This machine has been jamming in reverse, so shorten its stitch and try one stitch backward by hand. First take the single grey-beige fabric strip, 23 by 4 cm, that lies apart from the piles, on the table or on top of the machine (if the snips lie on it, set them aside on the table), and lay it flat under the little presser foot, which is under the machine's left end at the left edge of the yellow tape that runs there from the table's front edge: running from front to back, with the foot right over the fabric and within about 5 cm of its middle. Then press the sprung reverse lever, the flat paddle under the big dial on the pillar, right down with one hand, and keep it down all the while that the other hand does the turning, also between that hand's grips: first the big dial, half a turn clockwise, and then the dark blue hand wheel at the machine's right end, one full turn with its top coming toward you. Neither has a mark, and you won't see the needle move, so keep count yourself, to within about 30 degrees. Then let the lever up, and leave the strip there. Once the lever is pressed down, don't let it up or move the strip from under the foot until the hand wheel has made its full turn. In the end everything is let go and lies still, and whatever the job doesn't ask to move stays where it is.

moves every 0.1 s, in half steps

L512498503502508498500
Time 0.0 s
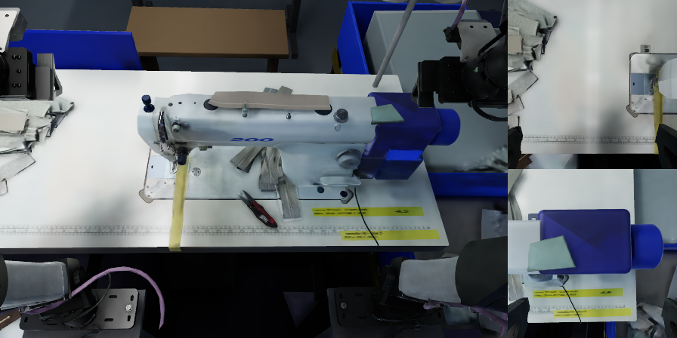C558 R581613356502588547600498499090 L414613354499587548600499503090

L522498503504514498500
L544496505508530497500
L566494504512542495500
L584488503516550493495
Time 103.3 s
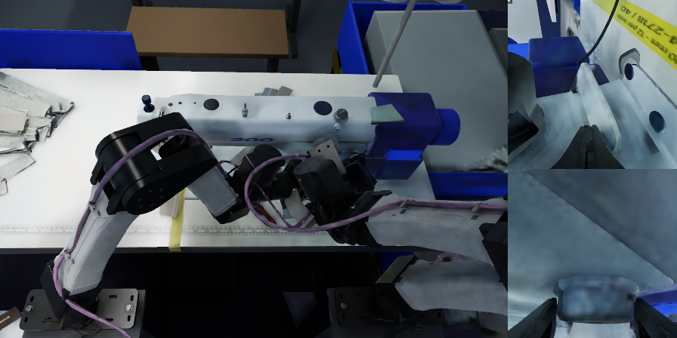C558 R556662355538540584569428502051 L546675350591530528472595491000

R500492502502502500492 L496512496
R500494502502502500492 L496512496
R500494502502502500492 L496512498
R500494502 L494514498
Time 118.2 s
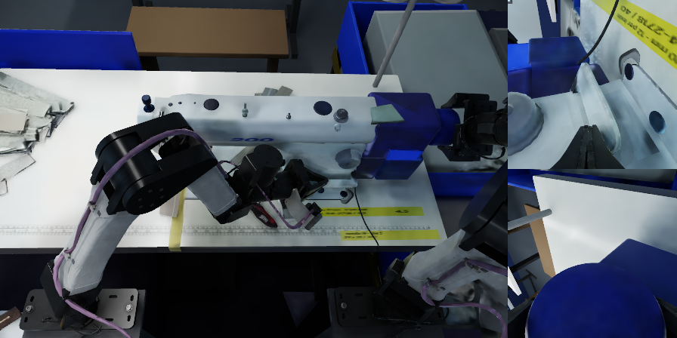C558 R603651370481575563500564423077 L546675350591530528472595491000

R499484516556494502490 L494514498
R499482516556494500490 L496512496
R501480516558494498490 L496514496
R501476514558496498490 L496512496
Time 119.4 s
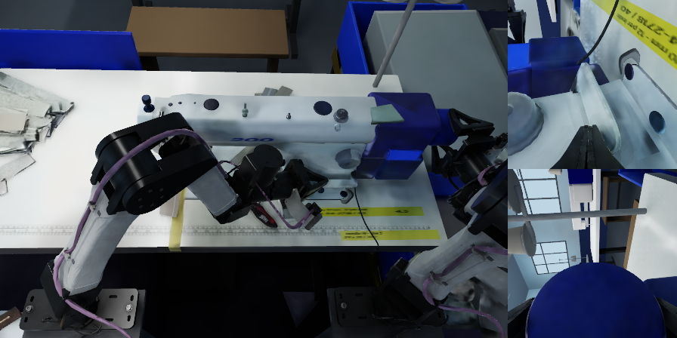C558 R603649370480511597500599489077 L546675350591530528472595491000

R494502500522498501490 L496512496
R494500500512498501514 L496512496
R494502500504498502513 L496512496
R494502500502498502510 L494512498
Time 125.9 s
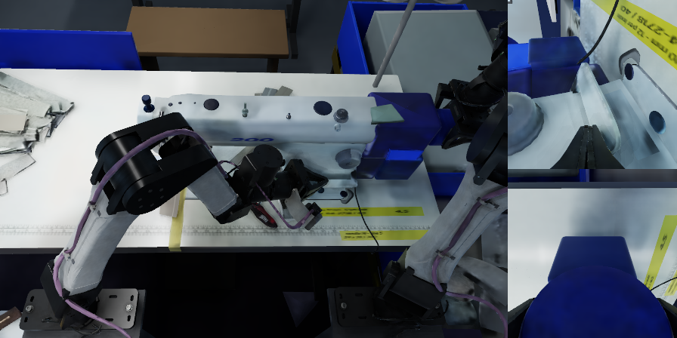C558 R603653368479598503501503400076 L546675350591530528472595491000

R504490524560498500490 L494512498
R502488524560498500490 L494512498
R503486522560498500490 L496514498
R503484522562498500490 L496512496
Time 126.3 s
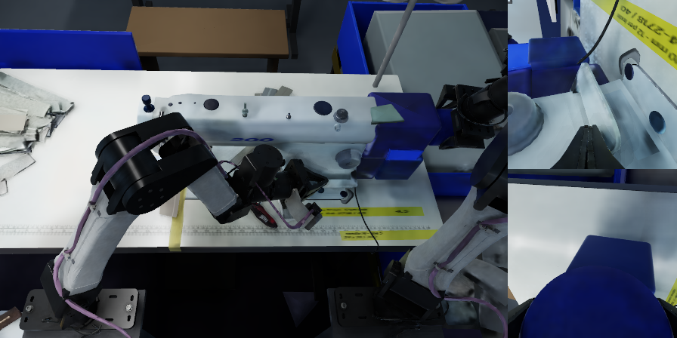C558 R603653369480594527501528404076 L546675350591530528472595491000

R503482520562496500490 L496512496
R503482518562496500490 L496512496
R503480518562496500490 L494512498
R503478516562496500490 L494512498
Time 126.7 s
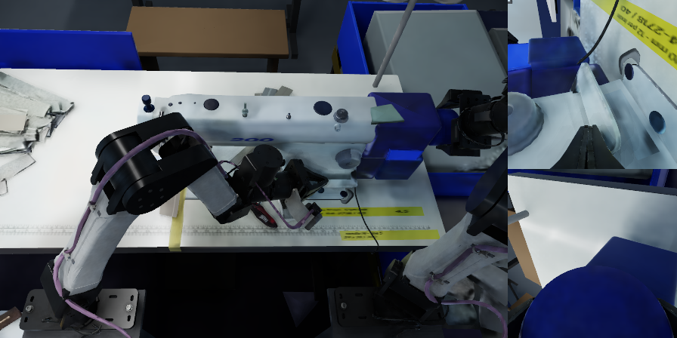C558 R603653370480586548501549413076 L546675350591530528472595491000

R503478514562496500490 L494512498
R503476514562496500490 L496512496
R503474512564496500490 L496514496
R503472510564496498490 L496514496
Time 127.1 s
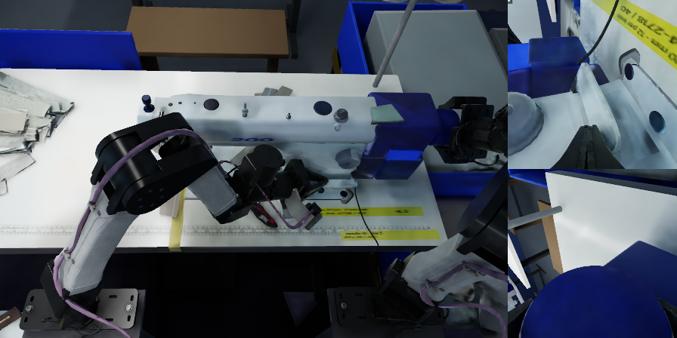C558 R603652371480571567501569427076 L546675350591530528472595491000

R503470510566496498490 L496512498
R503468508566496498490 L494514498
R502466506566494498490 L494512498
R502464504568494496490 L496512496
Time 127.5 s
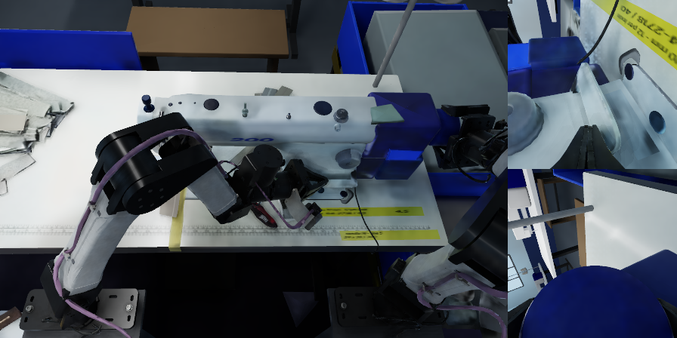C558 R603651372481550585500586450076 L546675350591530528472595491000

R502460502569494494490 L496512496
R502456500571494495490 L496512496
R500452498573494493490 L494512498
R498460494567492494490 L494514498
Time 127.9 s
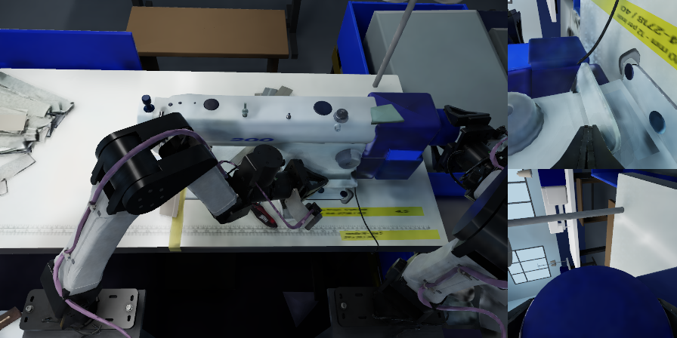C558 R603650372481531593500595469076 L546675350591530528472595491000

R497470490564494496490 L496512498
R497484490550496499490 L496512496
R497500488538500502490 L496514496
R495500488528502502514 L496512496
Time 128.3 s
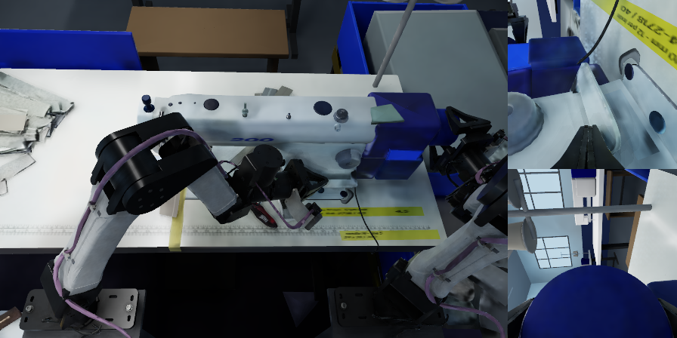C558 R602650372477510597499599490077 L546675350591530528472595491000

R497500488516504501513 L494512498
R495502488510504501510 L494512498
R495502486508504497500 L494512498
R493506486506504496500 L496512496
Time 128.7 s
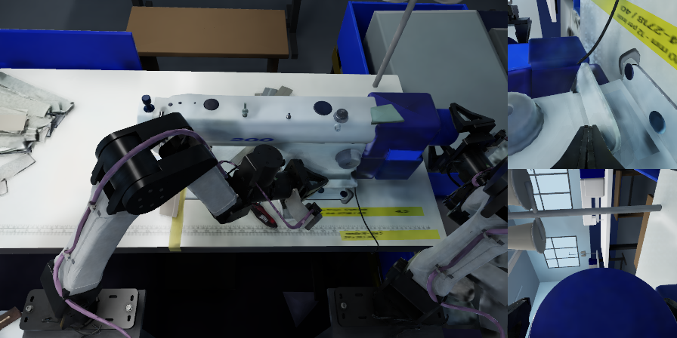C558 R603649372477506597497600493088 L546675350591530528472595491000

R493512486504504496500 L496514496
R495520486496502500500 L496512496
R497522488490502499500 L494512498
R497520484480500501500 L494514498
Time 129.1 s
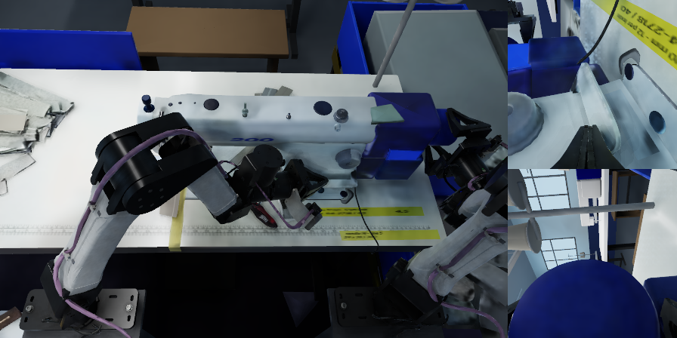C558 R602651371478508597496599491088 L546675350591530528472595491000

R497522478470500502500 L494514498
R496522474464500504500 L496512496
R496520476462498502500 L496512496
R496520476458498501500 L496512496
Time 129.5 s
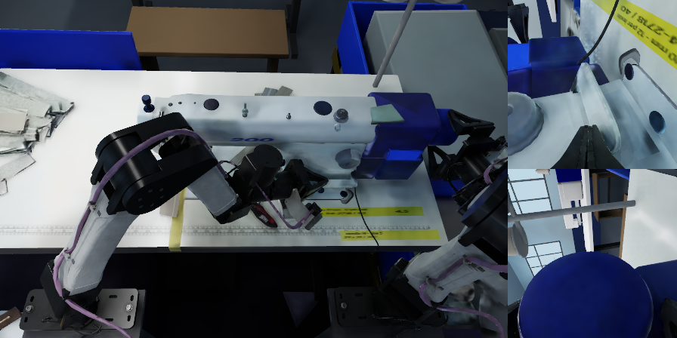C558 R602651368478522595495597477088 L546675350591530528472595491000

R496522476454498501500 L494512498
R496520476448498501500 L494512498
R496516476444500500500 L496512498
R493514478442498498500 L496512496
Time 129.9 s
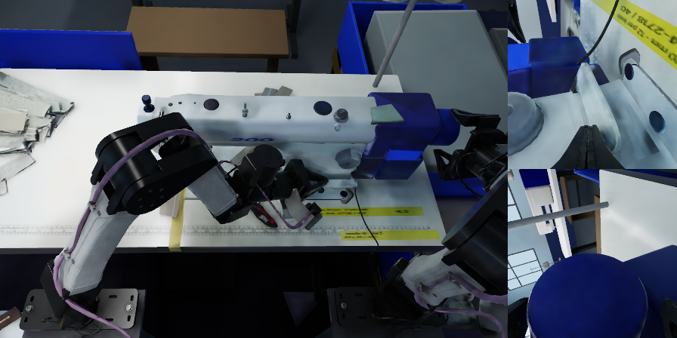C558 R604650367479543588495589456089 L546675350591530528472595491000

R489514477440498498500 L496512496
R485512479440496498500 L496514496
R487510481440496498500 L494514498
R489512483440496498500 L494514498
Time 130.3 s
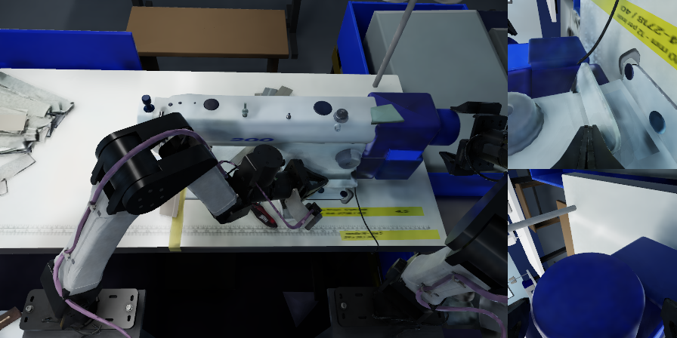C558 R604649366480565573496574433089 L546675350591530528472595491000

R489512483440496500500 L496512498
R489510483440496500500 L496512496
R489506483440496498500 L496512496
R489506483440496498500 L496512496
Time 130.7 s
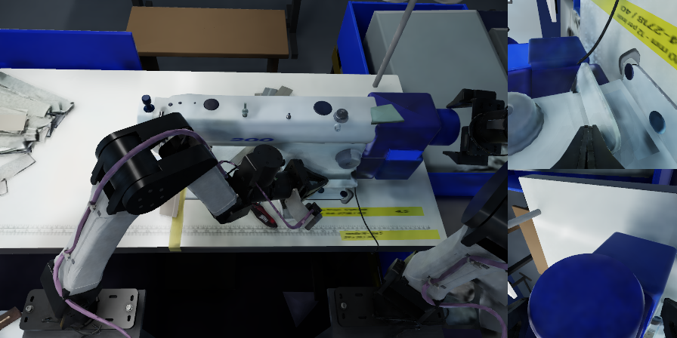C558 R604649366479583551497552415089 L546675350591530528472595491000

R489504481440496500500 L494512498
R491506479440498500500 L494514498
R489506477440500500500 L496512498
R487508479440500500500 L496512496
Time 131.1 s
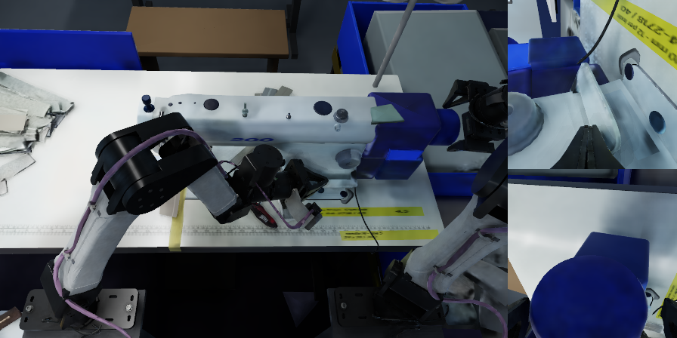C558 R604649367479594527499528404089 L546675350591530528472595491000

R487510479440500500500 L496512496
R487514481446500500500 L496514496
R487516481454500501500 L494514498
R487514483460500501500 L494512498
